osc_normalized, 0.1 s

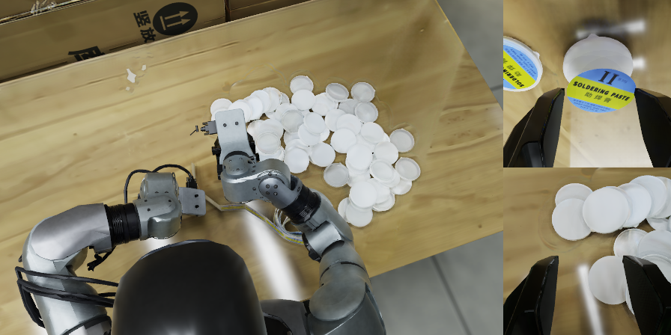R 360 -84 97, 75 -9 -65, -12 -99 0, 40. L 263 109 42, 4 29 -95, -99 17 1, 46. Camera 65 -40 763, 32 -9 -94, -26 -97 0

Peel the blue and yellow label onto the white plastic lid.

[0.000, 0.000, 0.000, 0.000, 0.000, 0.000, -0.01, -0.001, -0.001, -0.033, 0.000, 0.000, 0.000, -0.01]
